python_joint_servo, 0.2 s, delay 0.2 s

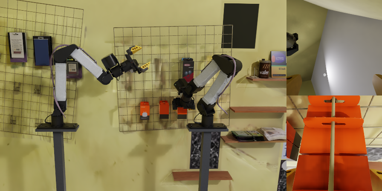R joints 40 58 13 -3 29 28, 236 -306 238, 75 0 -66, 2 -100 1, 79. L joints -79 93 50 72 5 -113, 70 -57 571, 7 -87 49, 30 49 82, 86. Camera -1370 -4 667, 98 -4 -21, -3 -100 1
right.servo_j([0.694, 1.019, 0.224, -0.059, 0.506, 0.480])
right.gripper.move(0.079)
left.servo_j([-1.385, 1.623, 0.875, 1.262, 0.086, -1.972])
left.gripper.move(0.086)

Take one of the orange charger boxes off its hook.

right.servo_j([0.693, 1.019, 0.230, -0.063, 0.503, 0.479])
right.gripper.move(0.076)
